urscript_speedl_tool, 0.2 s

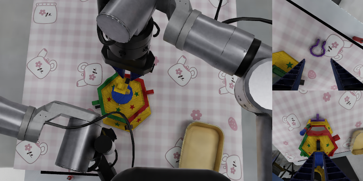R -21 764 203, -4 99 -12, 95 0 -31, 20. L -116 913 30, 1 100 -7, -88 -2 -47, 64. Camera 968, 0 98 21, 100 0 0

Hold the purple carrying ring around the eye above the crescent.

speedl(in_tool([0.000, 0.000, -0.002, 0.00, 0.00, 0.00]), a=5) # right
rq_move(202) # right
speedl(in_tool([-0.001, 0.001, 0.042, 0.00, 0.00, 0.00]), a=5) # left
rq_move(95) # left
